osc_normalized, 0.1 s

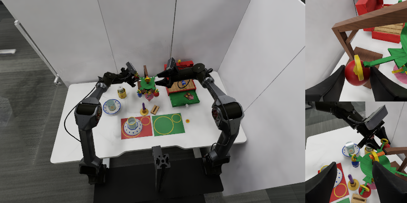R 396 -50 308, 20 89 -41, 96 -27 -11, 55. L 537 80 181, 50 -64 -59, -85 -48 -20, 37. Camera -181 10 975, 55 -2 -84, -7 -100 -1

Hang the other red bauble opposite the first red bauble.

[0.000, 0.000, 0.000, 0.000, 0.000, 0.000, -0.13, -0.023, -0.019, -0.014, 0.000, 0.000, 0.000, 1.00]
